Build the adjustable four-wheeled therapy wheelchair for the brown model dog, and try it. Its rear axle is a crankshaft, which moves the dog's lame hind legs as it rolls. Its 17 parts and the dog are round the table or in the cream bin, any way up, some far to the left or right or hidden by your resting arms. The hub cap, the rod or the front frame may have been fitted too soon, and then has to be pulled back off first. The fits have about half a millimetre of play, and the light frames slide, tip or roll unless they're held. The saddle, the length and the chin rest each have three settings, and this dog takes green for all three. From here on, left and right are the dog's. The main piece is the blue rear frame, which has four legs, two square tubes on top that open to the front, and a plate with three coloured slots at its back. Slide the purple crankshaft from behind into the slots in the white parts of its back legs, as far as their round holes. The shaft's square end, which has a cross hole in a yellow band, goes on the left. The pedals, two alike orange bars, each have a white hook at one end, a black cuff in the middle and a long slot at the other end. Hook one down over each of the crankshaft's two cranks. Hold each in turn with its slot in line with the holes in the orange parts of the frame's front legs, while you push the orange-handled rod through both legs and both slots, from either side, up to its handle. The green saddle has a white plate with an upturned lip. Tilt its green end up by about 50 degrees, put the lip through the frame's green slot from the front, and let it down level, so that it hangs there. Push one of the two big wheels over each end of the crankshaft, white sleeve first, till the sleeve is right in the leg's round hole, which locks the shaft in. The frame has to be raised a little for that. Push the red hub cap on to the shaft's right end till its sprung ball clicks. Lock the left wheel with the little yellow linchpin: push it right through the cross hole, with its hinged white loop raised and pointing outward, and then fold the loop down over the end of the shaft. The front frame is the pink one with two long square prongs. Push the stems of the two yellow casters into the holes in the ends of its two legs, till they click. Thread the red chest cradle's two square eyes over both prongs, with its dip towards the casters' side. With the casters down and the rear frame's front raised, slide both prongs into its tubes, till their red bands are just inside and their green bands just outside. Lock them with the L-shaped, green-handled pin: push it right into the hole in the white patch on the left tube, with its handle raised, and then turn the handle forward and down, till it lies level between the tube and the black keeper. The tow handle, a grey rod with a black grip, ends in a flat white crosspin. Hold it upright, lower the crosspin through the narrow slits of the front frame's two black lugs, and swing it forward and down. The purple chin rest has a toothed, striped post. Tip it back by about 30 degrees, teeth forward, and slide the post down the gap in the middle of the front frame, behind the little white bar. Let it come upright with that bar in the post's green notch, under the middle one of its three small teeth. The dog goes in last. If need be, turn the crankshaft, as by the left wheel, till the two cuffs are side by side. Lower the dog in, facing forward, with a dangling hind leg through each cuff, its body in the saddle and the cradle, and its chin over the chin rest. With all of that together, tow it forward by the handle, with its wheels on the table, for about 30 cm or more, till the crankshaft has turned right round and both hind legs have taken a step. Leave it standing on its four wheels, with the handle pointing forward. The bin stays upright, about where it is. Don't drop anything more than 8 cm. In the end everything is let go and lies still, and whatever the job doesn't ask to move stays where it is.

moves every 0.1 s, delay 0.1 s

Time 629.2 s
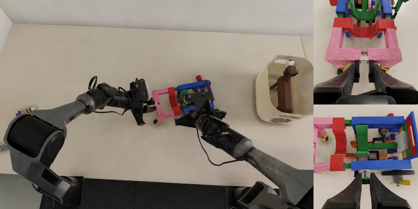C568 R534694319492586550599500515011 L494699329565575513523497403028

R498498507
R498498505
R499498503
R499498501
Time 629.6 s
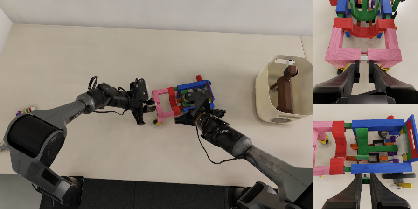C568 R534694320491586551599501515011 L494699329565575513523497403028

R499498501
R499498501
R499498501
hold
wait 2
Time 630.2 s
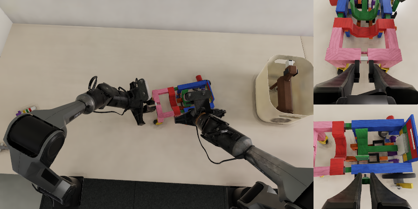C568 R534694320491586551599502515011 L494699329565575513523497403028

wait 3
R499499502
R499499503
R499499504
R499500504
R499500504
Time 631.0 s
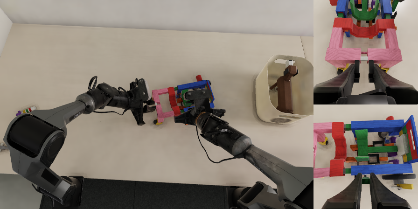C568 R534694321491585551599502514011 L494699329565575513523497403028

R499500504
R499500504
R499501504
R499501503
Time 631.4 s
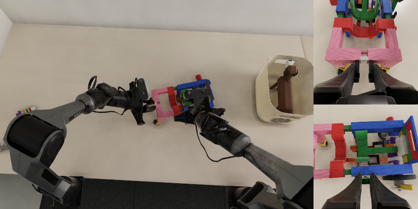C568 R533694322491585552599502514011 L494699329565575513524497403028

hold
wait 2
R499501501501500497490
R498501500501500494490
R497501500502500489490
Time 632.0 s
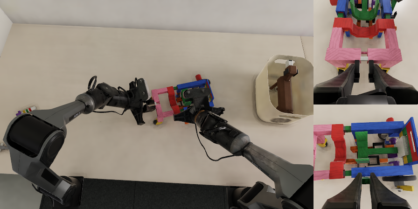C568 R533695323493585552599500514011 L493699329564575514524497403028

R497501499503501484490 L502500498
R496501498504501481490 L502500498
R496501498505501479490 L502500498
R497502498505501481490 L501500498
